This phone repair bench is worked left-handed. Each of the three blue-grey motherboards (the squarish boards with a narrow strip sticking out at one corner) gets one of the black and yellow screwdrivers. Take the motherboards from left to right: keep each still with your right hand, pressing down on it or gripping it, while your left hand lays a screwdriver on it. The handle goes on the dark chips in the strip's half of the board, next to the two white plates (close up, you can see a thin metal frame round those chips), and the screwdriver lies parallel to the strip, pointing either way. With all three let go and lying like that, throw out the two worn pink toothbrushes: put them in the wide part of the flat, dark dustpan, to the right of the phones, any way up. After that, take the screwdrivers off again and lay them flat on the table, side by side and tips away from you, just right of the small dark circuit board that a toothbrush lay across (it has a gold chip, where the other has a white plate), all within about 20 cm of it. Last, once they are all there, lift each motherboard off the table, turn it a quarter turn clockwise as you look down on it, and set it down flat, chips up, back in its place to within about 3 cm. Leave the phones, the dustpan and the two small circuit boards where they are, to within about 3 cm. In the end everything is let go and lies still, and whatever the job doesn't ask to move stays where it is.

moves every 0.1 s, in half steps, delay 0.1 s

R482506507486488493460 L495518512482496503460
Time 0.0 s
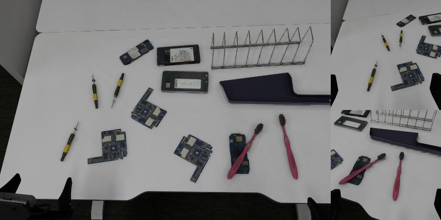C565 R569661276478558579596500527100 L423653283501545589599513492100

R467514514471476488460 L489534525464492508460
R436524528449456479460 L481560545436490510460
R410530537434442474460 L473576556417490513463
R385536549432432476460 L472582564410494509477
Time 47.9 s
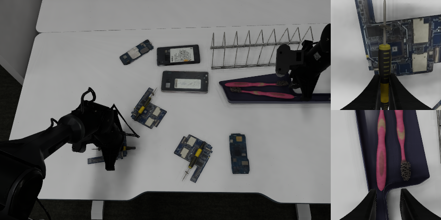C565 R572694357489599511517491598025 L454706315501600501511499599009

L672482490512578497500
L674488488512580497500
L671490486512582495500
L673490486510582493500
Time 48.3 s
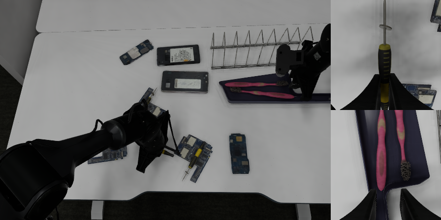C565 R572694357489599511517491598025 L483705313506600507552491585009

L673490486510582493500
L673490484508582492500
L675490481508582492500
L675490479505584490500
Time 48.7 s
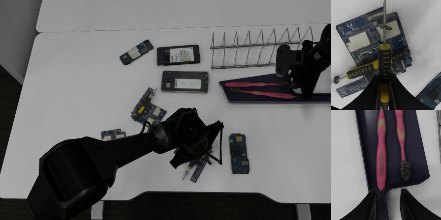C565 R572694357489599511517491598025 L516706311514599507587484546009

L675490477503584490500
L665496476501578490500
L653504477499574490500
L601524482500550492500
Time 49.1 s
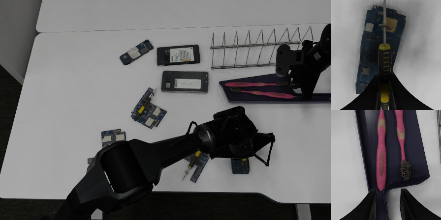C565 R572694357489599511517491598025 L541708309520598501597480510009

L553540485500530496500
L522534493500512498500
L514520497500506496500
L516500501502504494500
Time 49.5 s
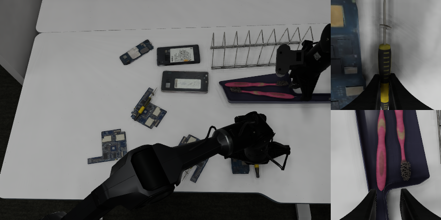C565 R572694357489599511517491598025 L545716307519598497598481498009

L514494501502502494500
L512494499
L512494499
L512494499
L512494499
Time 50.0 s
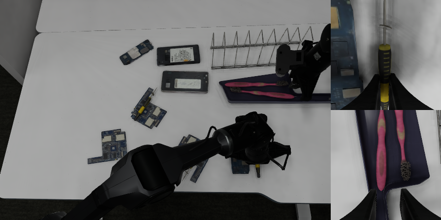C565 R572694357489599511517491598025 L546716307520598497598480498009

L510494499
L508494500
L506496498
L504496498
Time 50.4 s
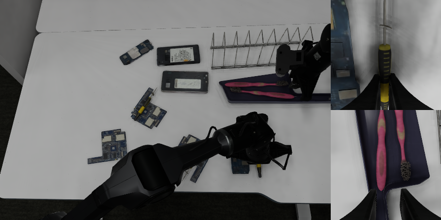C565 R572694357489599511517491598025 L547716307521598497598479498009

L502496500
hold
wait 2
L500498500500500500520
L500496500500500500520
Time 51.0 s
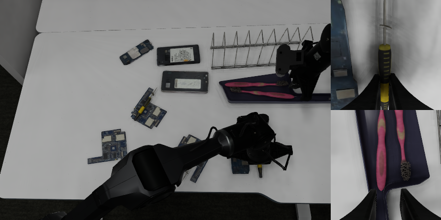C565 R572694357489599511517491598025 L547715307522598497598478497022

L498484500500500500511
L498474500
L475444512502504502500
L451416525506506504500
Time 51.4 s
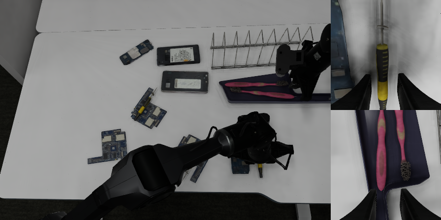C565 R572694357489599511517491598025 L547711307522597498597477496028

L401428550512514507500
L360454575517518511500
L335484588521522515500
L333496596525524513500
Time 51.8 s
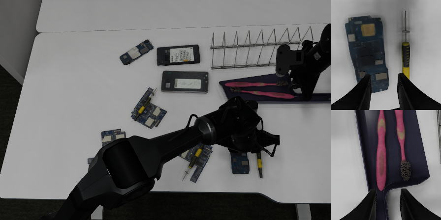C565 R572694357489599511517491598025 L526703317517598502597483484028

L335498594527526510500
L339496592526526506500
L339494590528528506500
L339494590528528506500
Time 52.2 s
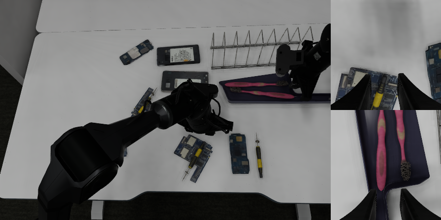C565 R572694357489599511517491598025 L499702332515598513594489469028

L339496588528528504500
L339496588528530504500
L345510584526528504500
L352524577524528503500
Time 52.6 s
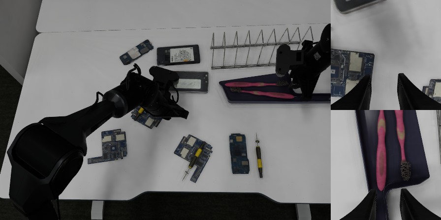C565 R572694357489599511517491598025 L476702345516596523589496455028

L403552550516518501500
L447574525510510499500
L482572505
L492558494
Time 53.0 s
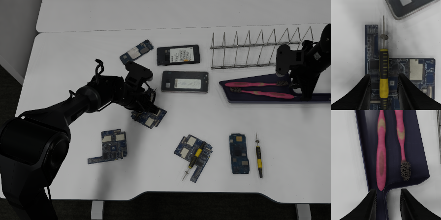C565 R572694357489599511517491598025 L464711352519594529585499447028

L494532494
L494518496
L494512494
L494510492
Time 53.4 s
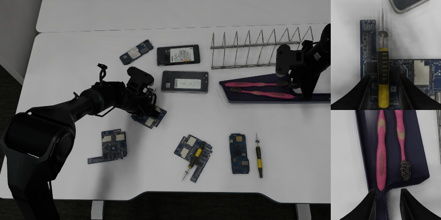C565 R572694357489599511517491598025 L465713352520593529585499447028

L494510492
L494510492
L494508494
L496506496
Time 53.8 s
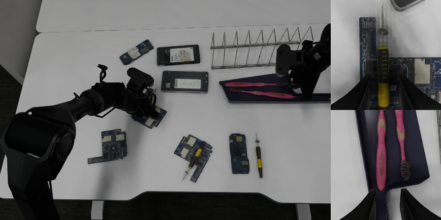C565 R572694357489599511517491598025 L464714351519594529585499447028

L496504498
hold
hold
hold
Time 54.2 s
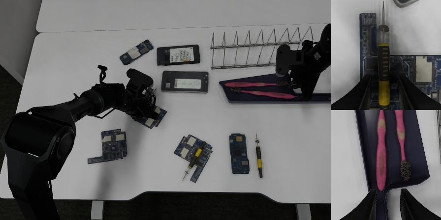C565 R572694357489599511517491598025 L464715351519594529585499447028

hold
L500500500500500500479
L500500500500500500479
L500500500500500500491
hold
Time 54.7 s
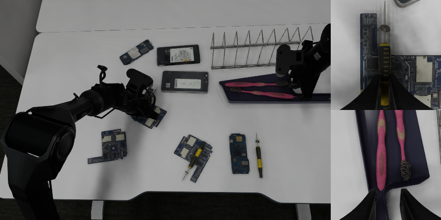C565 R572694357489599511517491598025 L464715351519594529585499447009

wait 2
L500488500
L500474500
L523450489500498500500
L545426479500494498500
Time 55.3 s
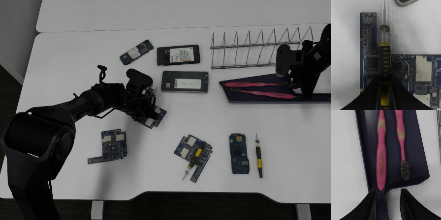C565 R572694357489599511517491598025 L465712350519594528586498449009

L592432460500488496500
L629448444500482494500
L650470433498478494500
L652478431498474492500
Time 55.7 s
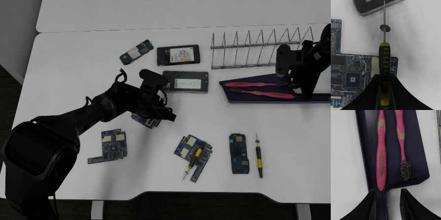C565 R572694357489599511517491598025 L485706340518594528590495457009

L652482433500472492500
L650490431500472492500
L648492429500472494500
L648492429500472494500
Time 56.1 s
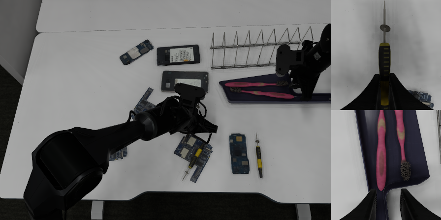C565 R572694357489599511517491598025 L507705329518594530595492469009

L648490431500472494500
L648490429500474494500
L646490429500474494500
L644492427502474494500
